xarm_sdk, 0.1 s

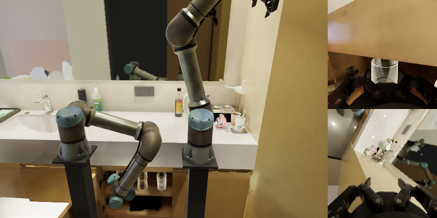R 276 -603 1254, 70 -11 -71, 63 55 54, 88. L 424 215 137, 90 41 -17, 41 -91 -1, 88. Camera -884 -186 1156, 94 5 -35, 5 -100 0
right.set_servo_cartesian([276.2, -602.9, 1254.5, 142.5, 27.3, 111.6])
right.set_gripper_position(850)
left.set_servo_cartesian([424.1, 214.8, 136.9, -177.3, -80.1, 21.7])
left.set_gripper_position(850)

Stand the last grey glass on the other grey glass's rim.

right.set_servo_cartesian([276.1, -603.0, 1254.3, 142.5, 27.3, 111.7])
left.set_servo_cartesian([409.2, 207.0, 137.0, -177.5, -80.1, 21.8])
